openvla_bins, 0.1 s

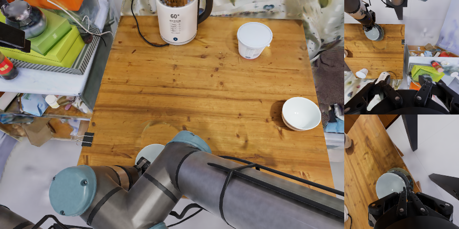R -80 180 669, 25 20 95, -54 84 -4, 4. L -315 -130 461, 11 -1 99, -99 -5 11, 87. Camera 758, -6 -46 -89

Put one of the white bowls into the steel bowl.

128 128 128 128 128 128 0 128 128 128 128 128 128 253
